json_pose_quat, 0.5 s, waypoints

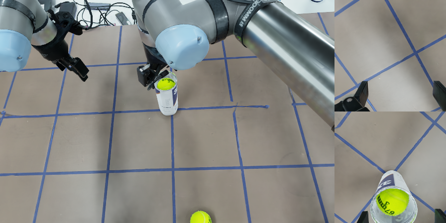R 544 10 250, 0 0 -100, -65 76 0, 87. L 587 299 233, 0 -1 -100, -49 -87 0, 87. Camera 187 -29 799, 41 5 -91, -2 -100 -6
{"right": {"position": [0.544, 0.010, 0.250], "rotation": [0.001, 0.345, -0.939, 0.000], "gripper": 0.087}, "left": {"position": [0.587, 0.299, 0.233], "rotation": [0.002, 0.967, -0.256, 0.002], "gripper": 0.087}}

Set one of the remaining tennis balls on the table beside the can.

{"right": {"position": [0.338, -0.021, 0.187], "rotation": [0.000, 0.345, -0.938, 0.000], "gripper": 0.088}, "left": {"position": [0.587, 0.298, 0.233], "rotation": [0.002, 0.967, -0.256, 0.001], "gripper": 0.088}}
